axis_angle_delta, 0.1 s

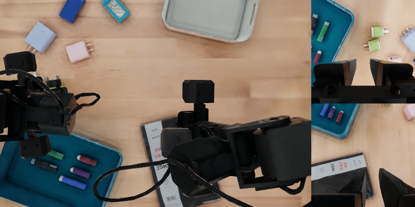R -76 -42 211, 1 49 -87, 100 -2 1, 16. L -24 218 138, 1 -2 -100, 99 14 0, 23. Camera 4 -3 858, -4 -1 -100, -1 -100 1

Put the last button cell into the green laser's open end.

right position: 0.0 0.0 0.0; rotation: -0.57 0.32 0.76 0.1; gripper: 1.6
left position: 1.0 0.0 0.5; rotation: 0.01 0.02 1.00 1.4; gripper: 2.4
